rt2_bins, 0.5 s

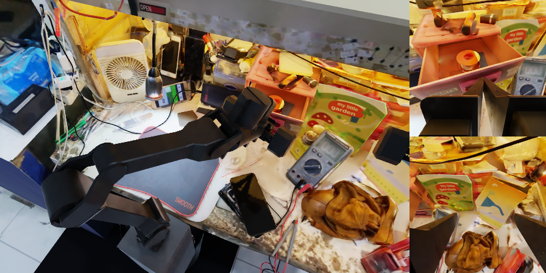R 348 -225 280, 77 1 -63, 2 -100 1, 86. L 351 81 197, 85 -21 -48, -24 -97 0, 0. Camera -95 4 720, 50 30 -81, 49 -87 -2

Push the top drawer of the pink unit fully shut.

0 128 128 128 128 128 128 1 182 133 127 129 128 146 255
